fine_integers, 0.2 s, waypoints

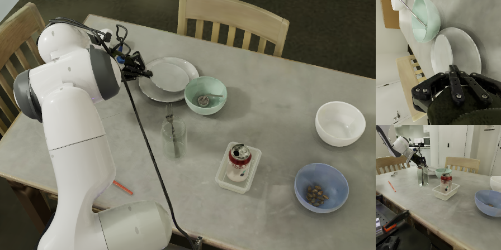R 679 205 68, 38 -72 -58, -30 50 -81, 4. Camera -290 -264 1227, 56 19 -80, 32 -95 0
67872,20453,6836,-6730,25407,-13107,374

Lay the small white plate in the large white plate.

68833,20570,4322,-6871,25194,-12839,41
